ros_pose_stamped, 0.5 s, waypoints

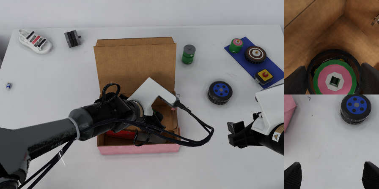R 233 -218 167, 57 18 -80, 31 -95 1, 59. L 308 -2 57, 38 -32 -87, -64 -76 0, 53. Camera 5 1 706, 49 2 -87, 1 -100 -2
right_pose: {position: {x: 0.2333, y: -0.2182, z: 0.1674}, orientation: {x: -0.937, y: -0.149, z: -0.314, w: 0.046}}
right_gripper: {position: 0.0586}
left_pose: {position: {x: 0.3083, y: -0.0021, z: 0.0574}, orientation: {x: 0.907, y: -0.331, z: 0.244, w: 0.088}}
left_gripper: {position: 0.0526}

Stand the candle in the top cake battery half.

right_pose: {position: {x: 0.2333, y: -0.2182, z: 0.1674}, orientation: {x: -0.937, y: -0.149, z: -0.313, w: 0.047}}
right_gripper: {position: 0.0589}
left_pose: {position: {x: 0.2981, y: 0.0096, z: 0.1000}, orientation: {x: 0.908, y: -0.329, z: 0.245, w: 0.089}}
left_gripper: {position: 0.0529}
